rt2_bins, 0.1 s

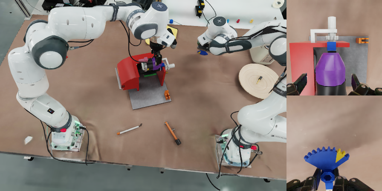R 669 -370 76, 27 -7 -96, 24 97 0, 26. L 378 5 273, -1 -1 -100, -95 -32 1, 84. Camera -283 28 1110, 44 3 -90, 9 -100 1

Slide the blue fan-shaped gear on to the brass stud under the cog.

0 128 128 128 128 128 128 255 128 128 128 128 128 128 4
